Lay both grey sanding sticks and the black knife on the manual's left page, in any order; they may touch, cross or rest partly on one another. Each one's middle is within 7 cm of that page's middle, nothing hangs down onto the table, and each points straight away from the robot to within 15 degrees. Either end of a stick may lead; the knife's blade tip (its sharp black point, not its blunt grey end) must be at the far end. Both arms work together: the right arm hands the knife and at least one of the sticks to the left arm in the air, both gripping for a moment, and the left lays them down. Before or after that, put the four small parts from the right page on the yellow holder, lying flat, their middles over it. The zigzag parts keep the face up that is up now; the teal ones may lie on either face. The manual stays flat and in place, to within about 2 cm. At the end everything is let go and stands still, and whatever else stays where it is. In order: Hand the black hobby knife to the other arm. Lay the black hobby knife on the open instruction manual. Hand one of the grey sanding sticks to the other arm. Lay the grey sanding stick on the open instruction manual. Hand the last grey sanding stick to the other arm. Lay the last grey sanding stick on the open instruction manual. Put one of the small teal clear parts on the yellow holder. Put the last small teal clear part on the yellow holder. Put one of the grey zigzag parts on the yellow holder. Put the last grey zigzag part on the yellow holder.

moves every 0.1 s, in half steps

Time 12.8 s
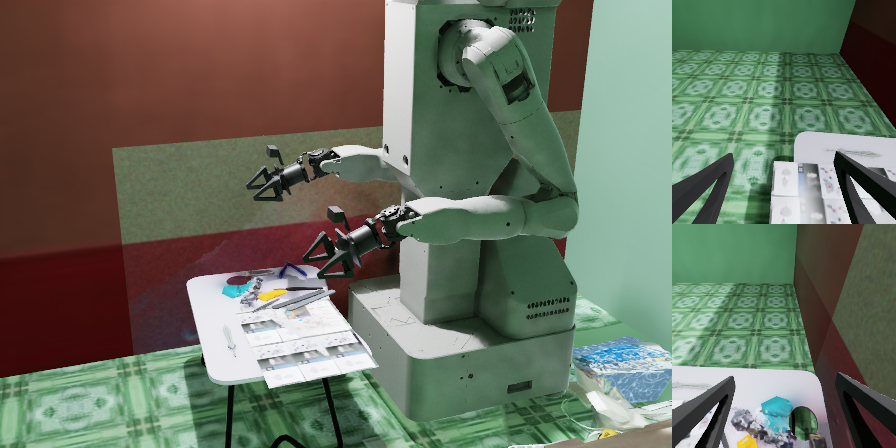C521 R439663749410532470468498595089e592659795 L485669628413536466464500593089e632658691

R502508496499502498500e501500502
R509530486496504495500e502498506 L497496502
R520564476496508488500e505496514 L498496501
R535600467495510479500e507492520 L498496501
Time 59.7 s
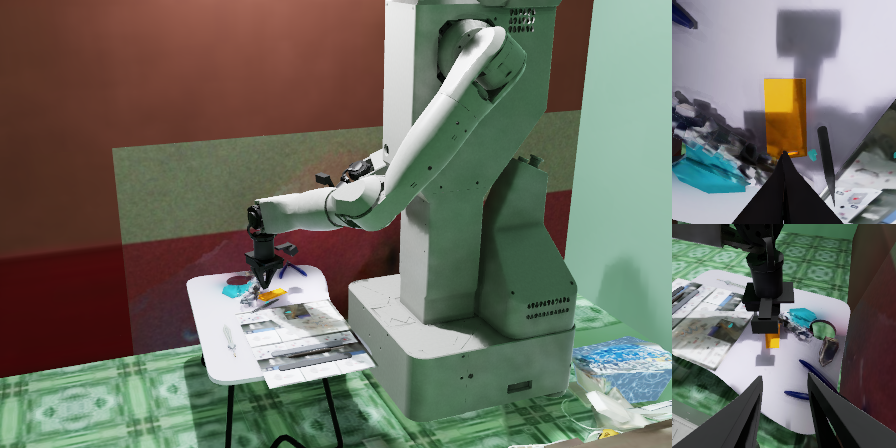C521 R482692768434550445436500577040e623637801 L450729732500600500564500423000e524644659

L500496500
L500494500
L500496500
L499496496500514503514
L501496492501528504506
L499494486500548507500
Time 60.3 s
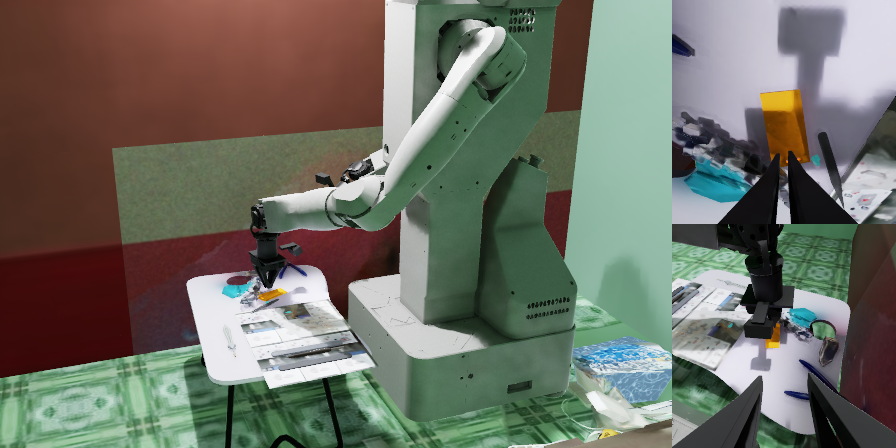C521 R482692768434550445436500577040e623637801 L452729734499600502551502414005e524643657

L493492473498560511500
L487490465498564514510
L489488468498564511510
L492486471498564511511e495480456
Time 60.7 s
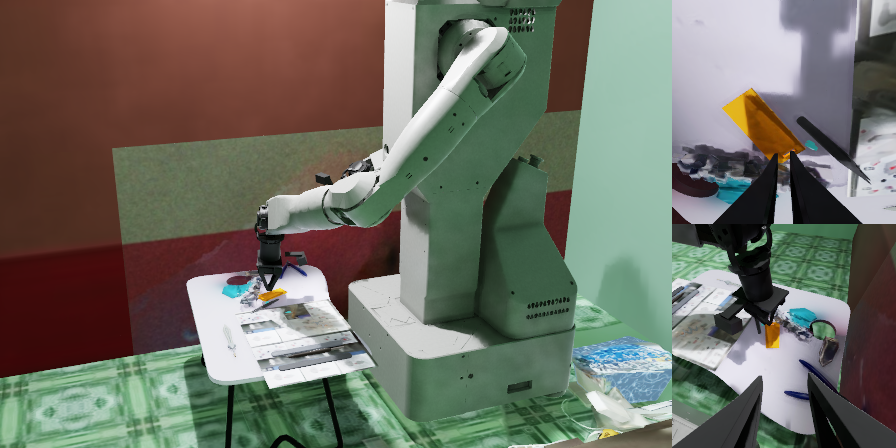C521 R482692768434550445436500577040e623637801 L452729729492600503506504400012e521638649

L491486474498564511506e498482460
L497490475500562510509
L501496474499564508506
L489490471498560511508
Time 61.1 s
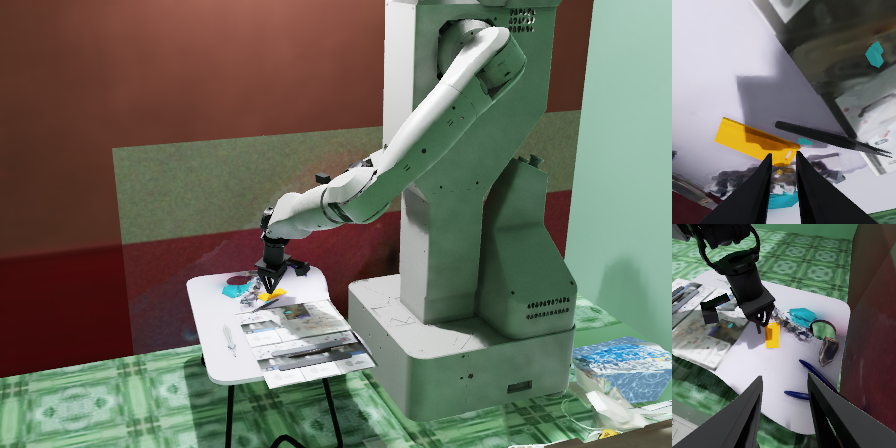C521 R482692768434550445436500577040e623637801 L454729726489599509459504409023e520634641

L482486471497554512506e480462465
L482492479499532508500e494484482
L493506487500514503500
L503516498
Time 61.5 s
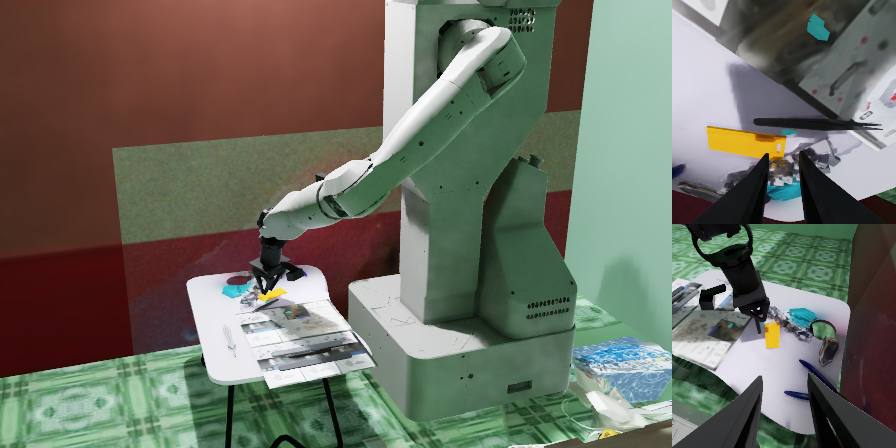C521 R482692768434550445436500577040e623637801 L452729723487599511441502419027e517630638

L496516495
L495510496e515520507
L497506502e517522507
L508510504
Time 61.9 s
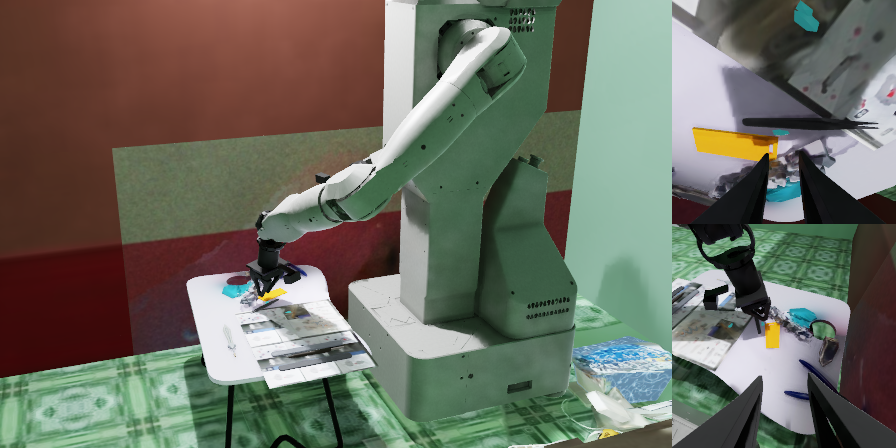C521 R482692768434550445436500577040e623637801 L450730723485598511441500420027e519632639

L513510501
hold
hold
hold
L498502497
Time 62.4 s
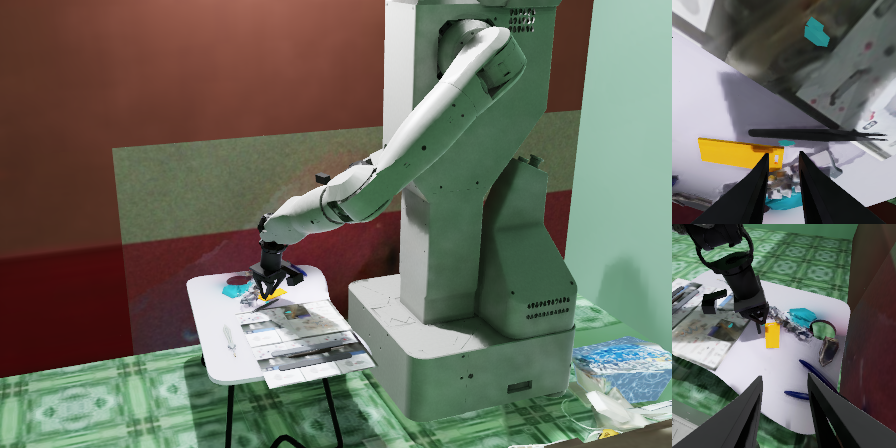C521 R482692768434550445436500577040e623637801 L452731723487598511440501420027e520633639

L496508495
L498516497
L499522496
L500518500e513518511
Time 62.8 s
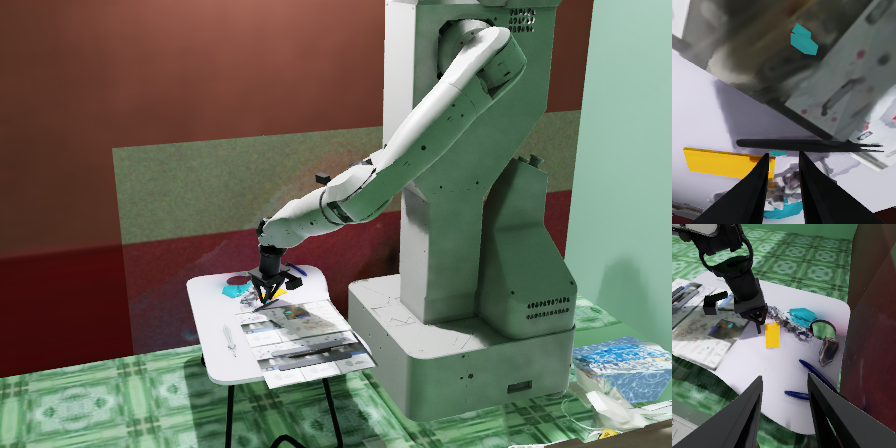C521 R482692768434550445436500577040e623637801 L451734721487599510441500419027e520633639

L501514504e515520511
L507512507500500500495
L510508503500500500495
L504504502500500500490
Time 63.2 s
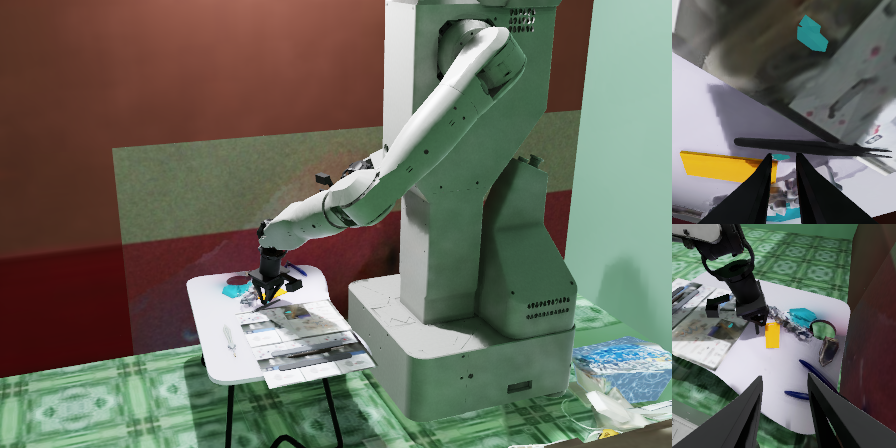C521 R482692768434550445436500577040e623637801 L451735722486598511441501419020e521635641

L503502500500500500490
L503502500500500500491
L502502499500500500493
L503502500500500500495
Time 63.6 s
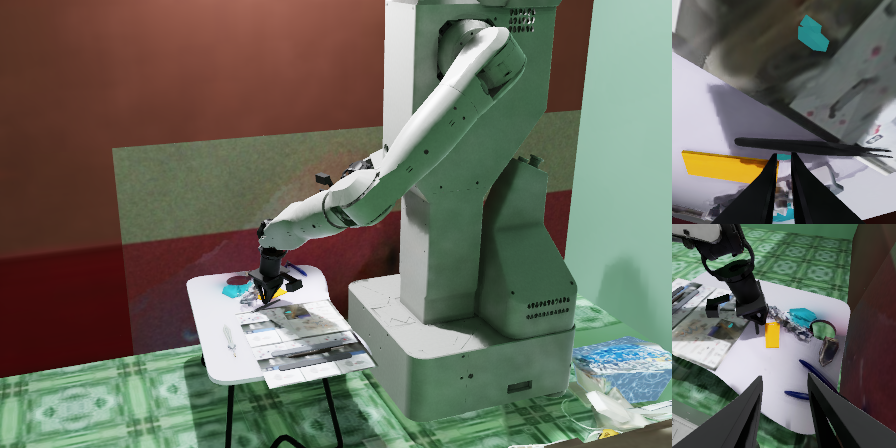C521 R482692768434550445436500577040e623637801 L451735722486598511441501419013e521635641

L503494500500500500495
L500484500500500500505
L500478510
L497474517
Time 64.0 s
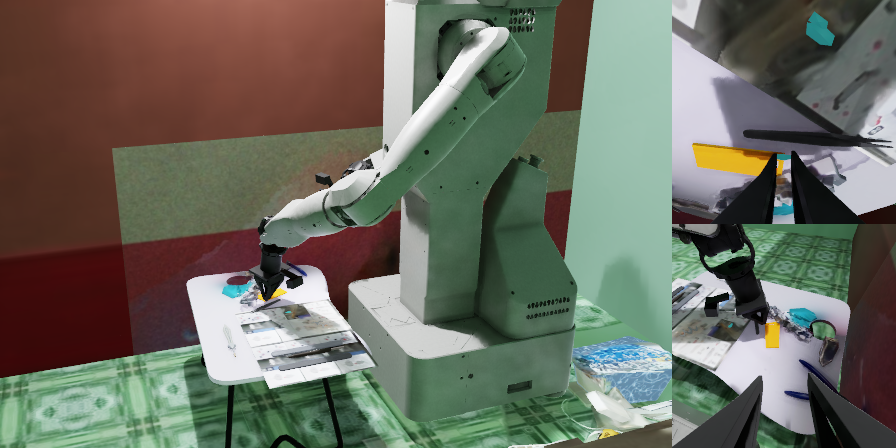C521 R482692768434550445436500577040e623637801 L451733723486598511441500420013e521635641

L496482522
L496490528
L498496524
L501500522
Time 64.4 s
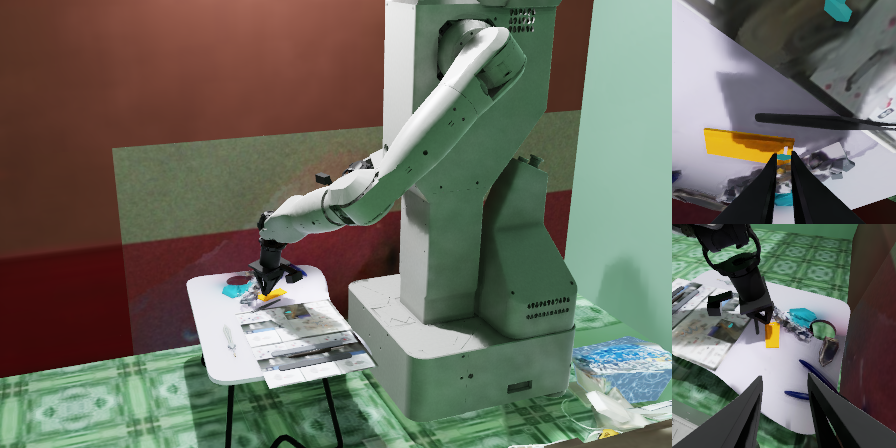C521 R482692768434550445436500577040e623637801 L450731726486598511441500420013e521635642

L500500507
hold
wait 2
L497506500
L497514500
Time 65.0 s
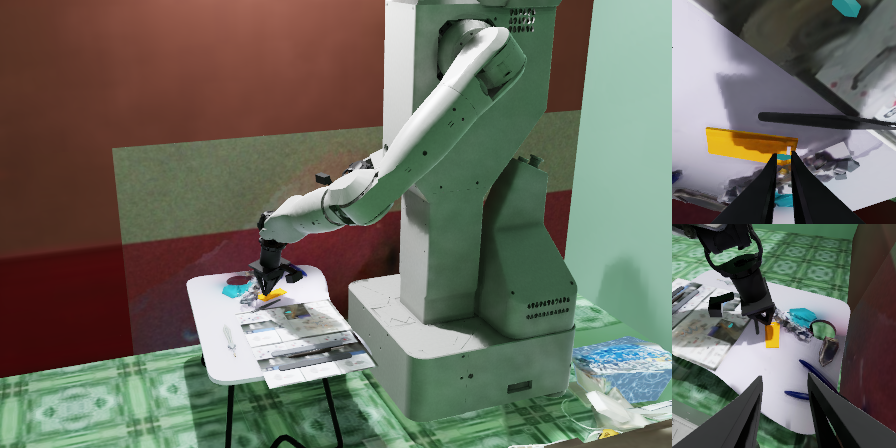C521 R482692768434550445436500577040e623637801 L450732727486598511441500419013e521636643

L497516502
L500514507
L500506507500500500514
L501502504500500500511
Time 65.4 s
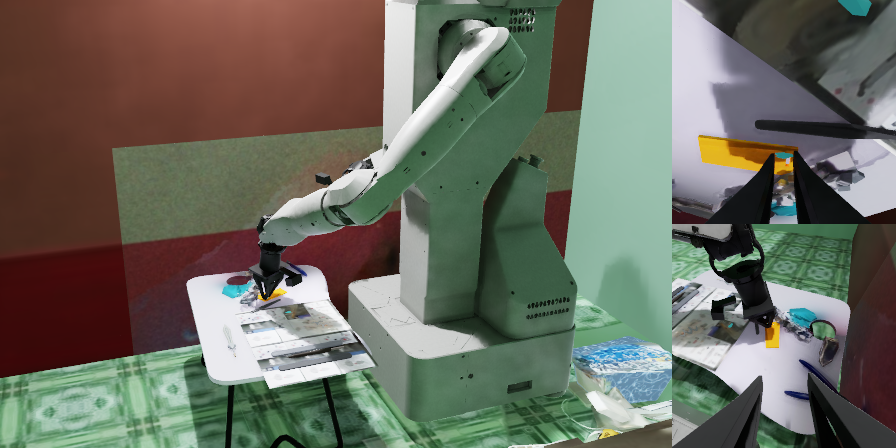C521 R482692768434550445436500577040e623637801 L450734727487599510441501419020e520636645

L501500504500500500506
hold
L501488502
L500476503
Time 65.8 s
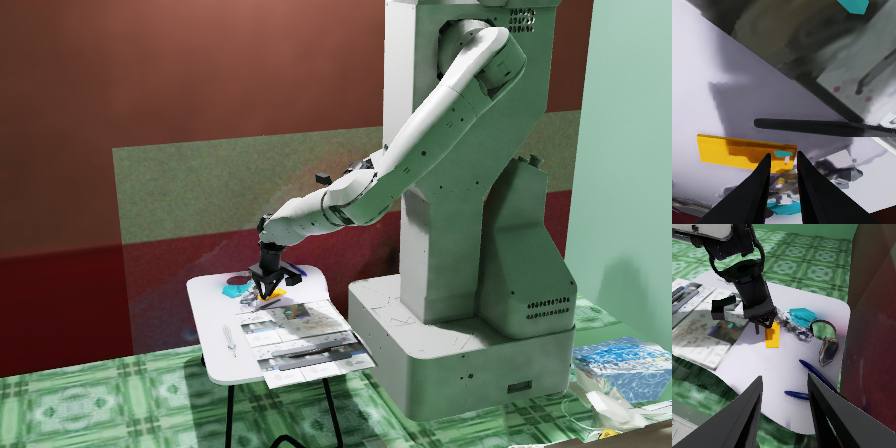C521 R482692768434550445436500577040e623637801 L450733728486599510441500419023e521637644

L510462493500488497500
L518458480499476496500
L537472459499460491500e539516462
L556490447496448488500e542516459
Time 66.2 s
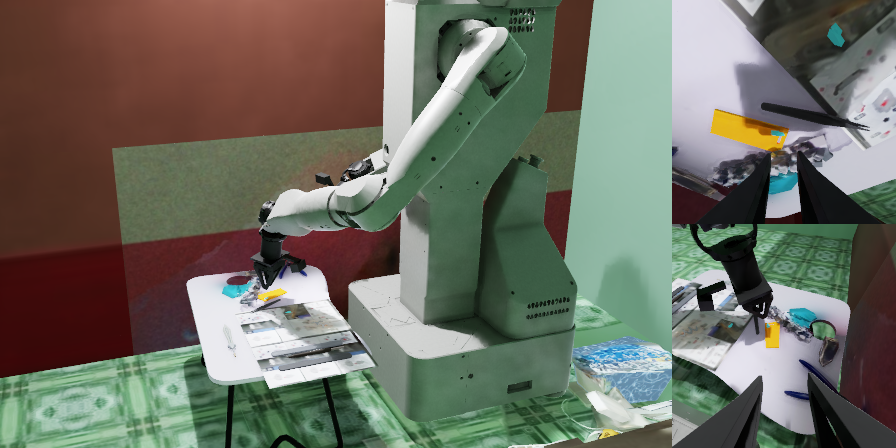C521 R482692768434550445436500577040e623637801 L453725723488599505460500408023e526639640

L557494446498440487500
L550490446499440488500
L554496448501442487500e546514464
L557502449502442486500e547512463
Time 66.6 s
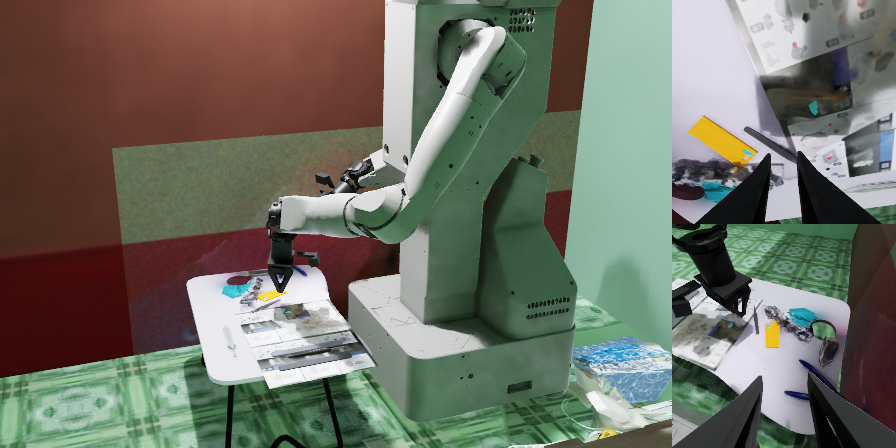C521 R482692768434550445436500577040e623637801 L463723713495600501503501400023e535643634

L542506452502450489500
L532512459501458492500
L525520480501480494500
L515522497
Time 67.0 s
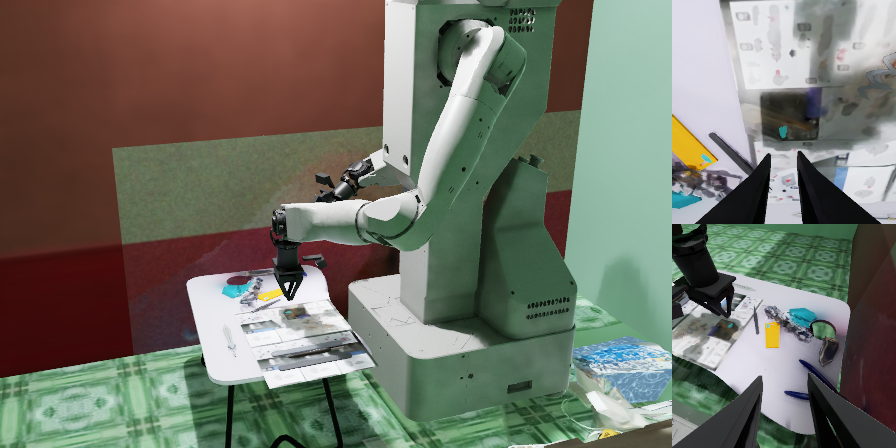C521 R482692768434550445436500577040e623637801 L468724706500600500527500404023e542645630

L504518502
L500516503
L500512503
L500510503
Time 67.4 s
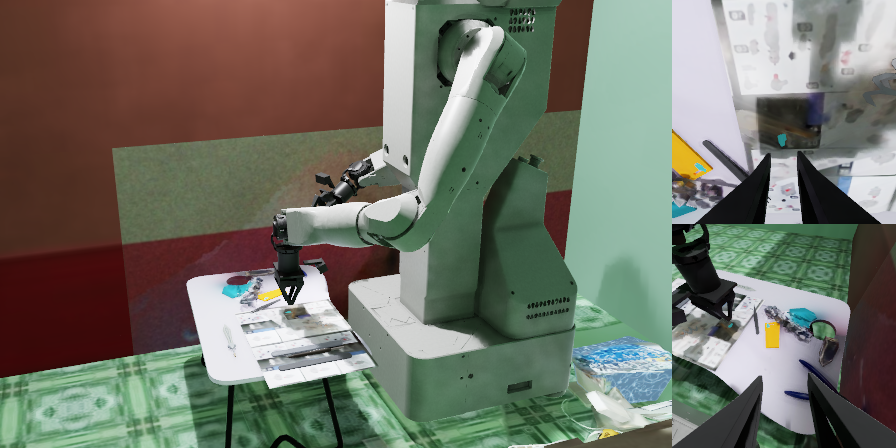C521 R482692768434550445436500577040e623637801 L468728706500600501527501404023e542645631

L500506503
hold
hold
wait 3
L500510500
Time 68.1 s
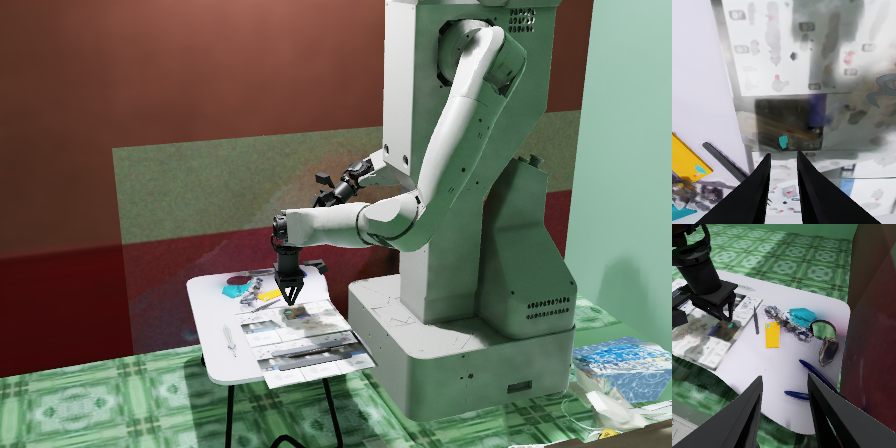C521 R482692768434550445436500577040e623637801 L468729706500600501526501404023e542646631

L500520500
L502532499
L503536500
L503526500
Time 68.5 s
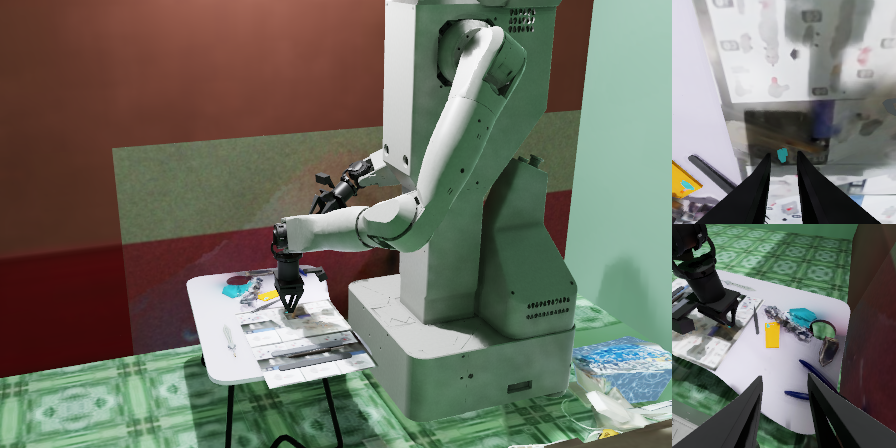C521 R482692768434550445436500577040e623637801 L468734706500600501526501404023e542647633

L501516502
L500506503500498500495
L498504501500498500495
L500504503500498500490
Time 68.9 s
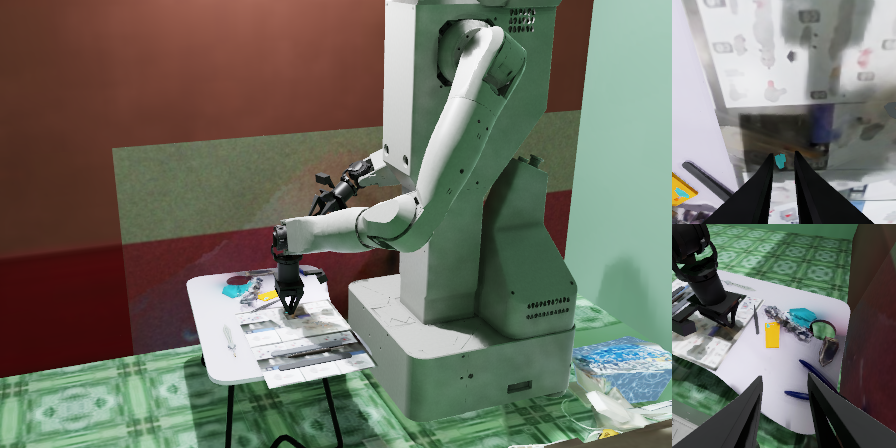C521 R482692768434550445436500577040e623637801 L468735706500600500526500403017e542647634

L501504504501498502491
L501504504503498500492
L502504503502500499495
L504504502502500499495
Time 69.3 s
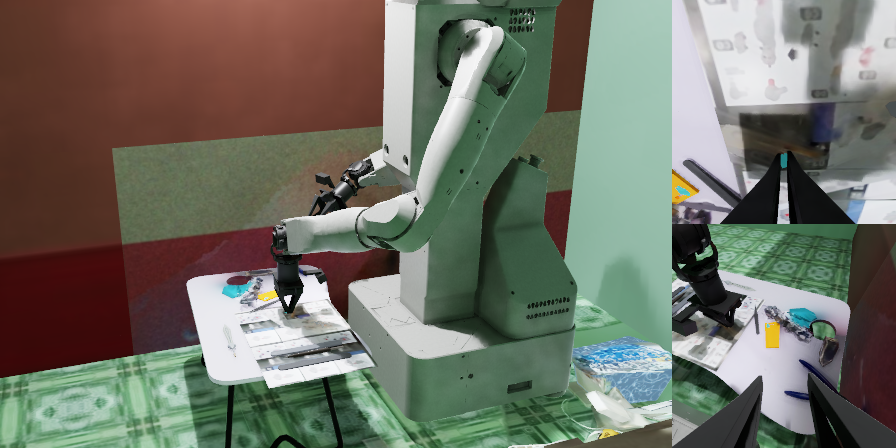C521 R482692768434550445436500577040e623637801 L468735706500600500526500404006e542647634

L503502500500500500495
L503502500500500500495
L503502500500500500495
L503502500500500500505
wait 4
L501488502
L501472502
L483456525500486500500
L461444545500474500500
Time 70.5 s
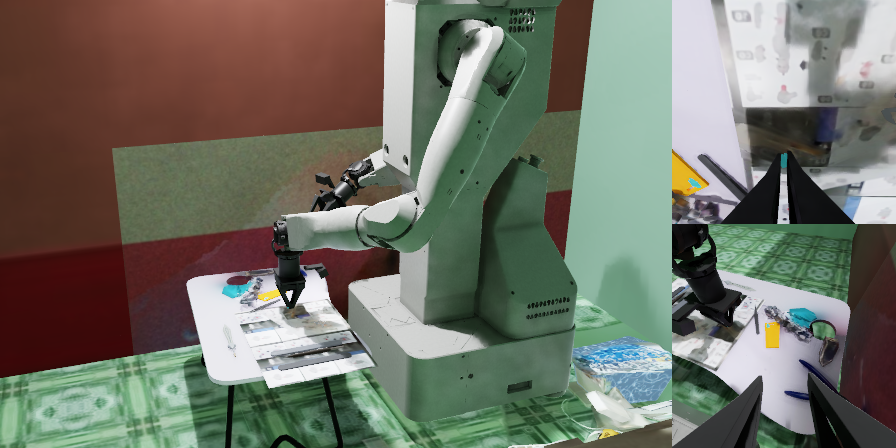C521 R482692768434550445436500577040e623637801 L468731708501600500533500406006e541647636

L437454570498462501500
L453470568501474502500
L446474586501466502500
L447490583499460498500
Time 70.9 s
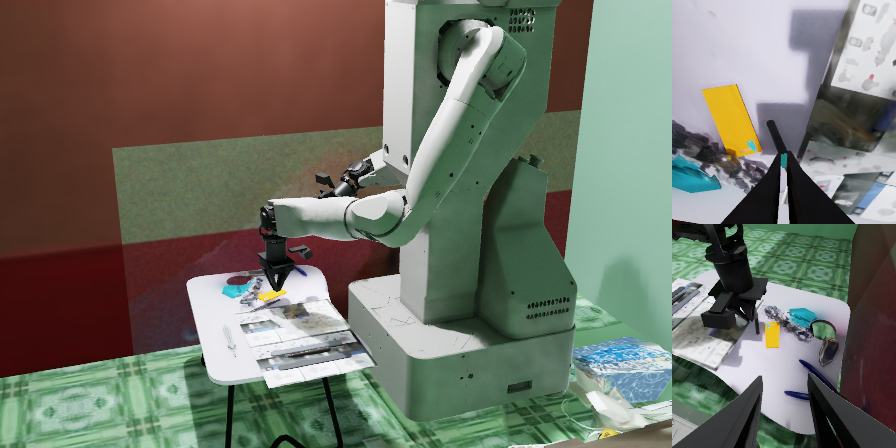C521 R482692768434550445436500577040e623637801 L458727722500600501554501416006e536649649

L439504579499456498500e462506614
L459504562500474500500e476502582
L484506536500492500500
L497510510
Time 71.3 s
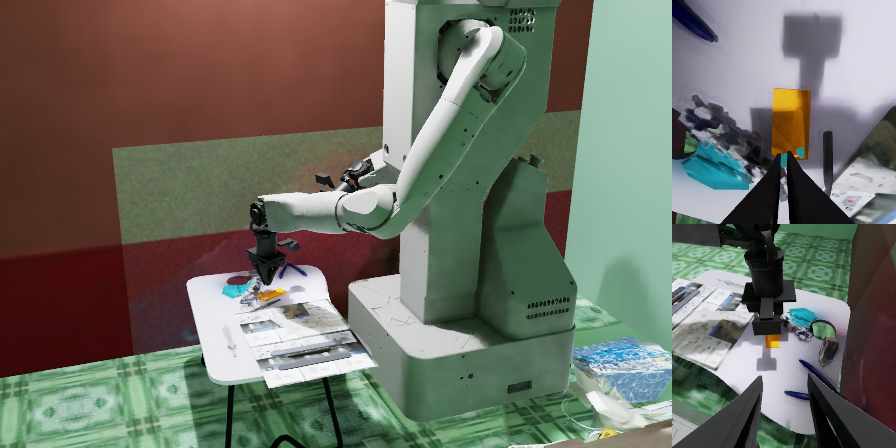C521 R482692768434550445436500577040e623637801 L451727734499600503566503425006e531650663

L498518484
L497512485
L495502494
L495496496
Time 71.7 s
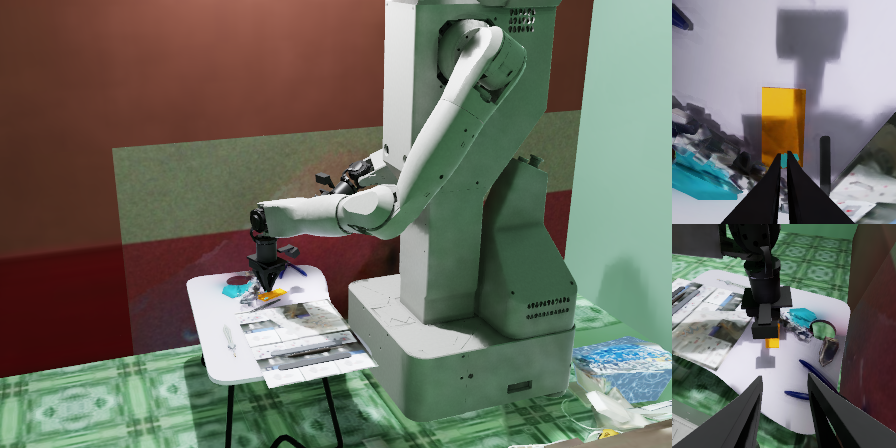C521 R482692768434550445436500577040e623637801 L452732732500600501567501426006e532650664

L494494495
L494494495
L495494494
L495494494
L498496497
L497496500
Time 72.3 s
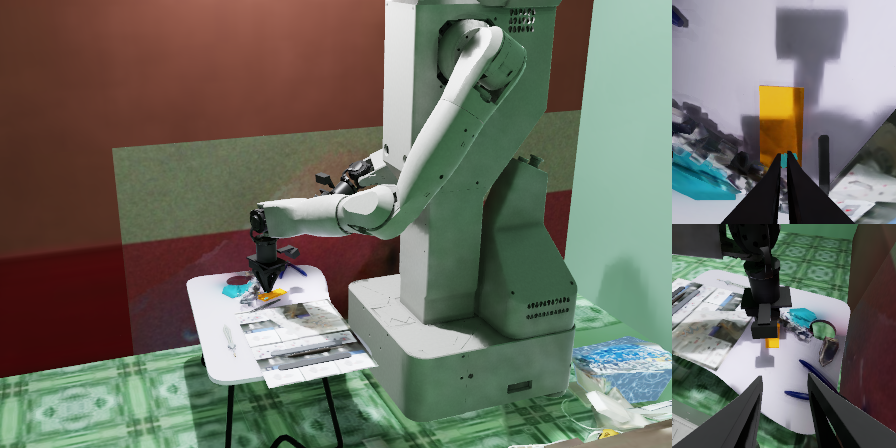C521 R482692768434550445436500577040e623637801 L451732731500600501567500426006e532650664

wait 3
L493502497
L490506497
L486512495500502500500
L487514499
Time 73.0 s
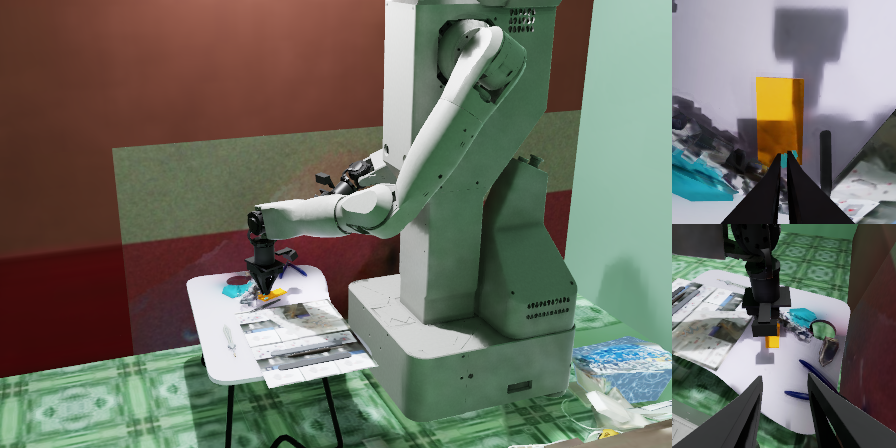C521 R482692768434550445436500577040e623637801 L450733730501600500567500425006e531650664

L491510501
L495506504
L498504504501502502514
L499504506500502500509
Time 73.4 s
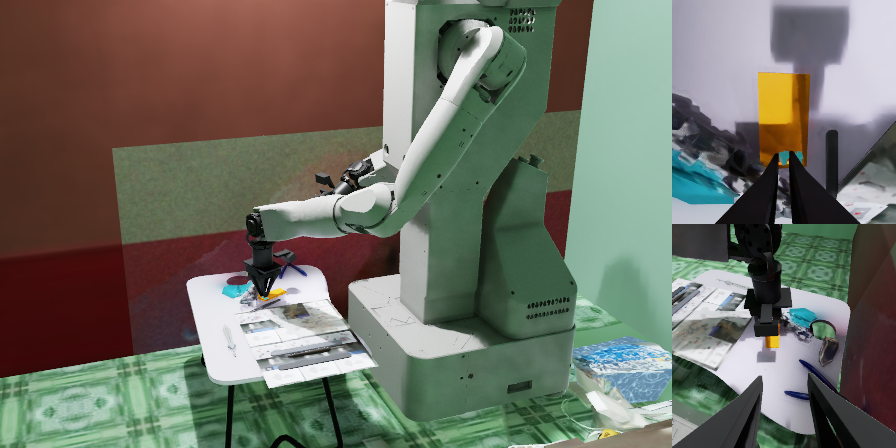C521 R482692768434550445436500577040e623637801 L449734730500600500566500425013e530649665

L500502503500500500504
hold
L501488502
L501474502
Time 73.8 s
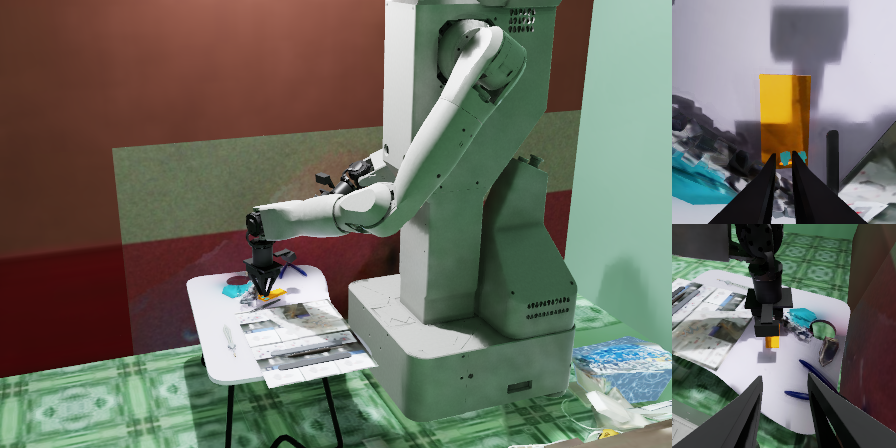C521 R482692768434550445436500577040e623637801 L449733731500600500566500425015e531649664

L520462480500510500507
L537458456501518502507
L556474424500526500518
L550496429499520498515
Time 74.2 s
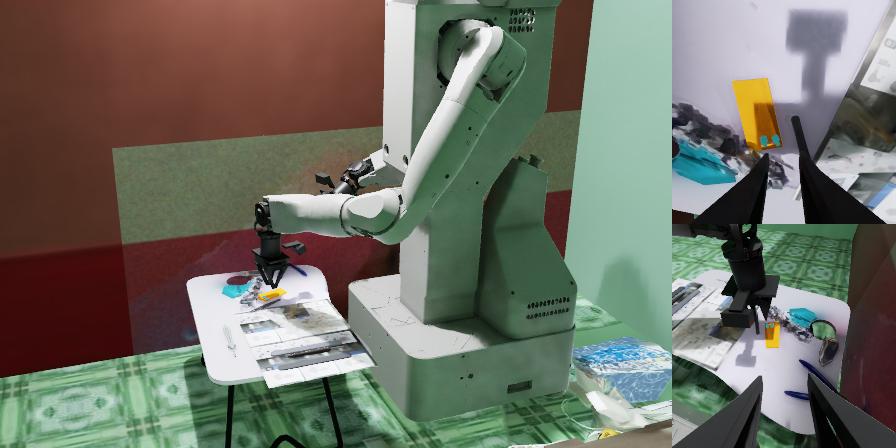C521 R482692768434550445436500577040e623637801 L456725724499600501554502416030e535649652

L555500430498520497508
L544496451499518498500
L555490450500524500509
L545496457502518499509
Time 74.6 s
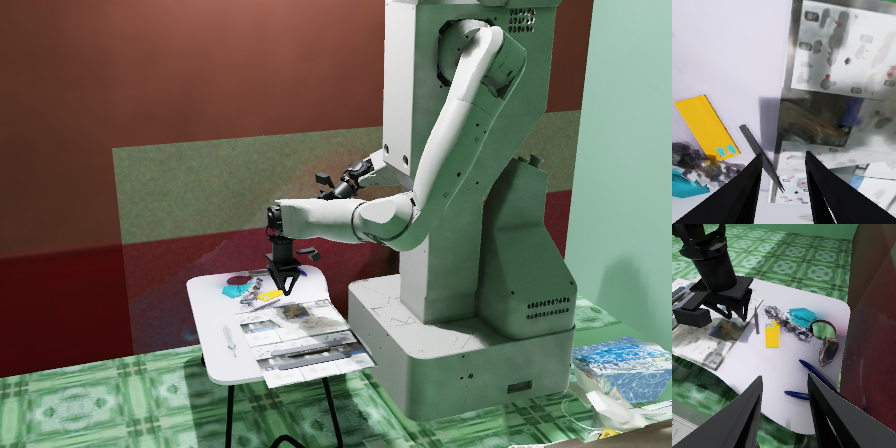C521 R482692768434550445436500577040e623637801 L466724714500600501541501409040e541648639

L555496440500522500505
L542500445500518500500
L556498434500524500500
L544500448500518500500
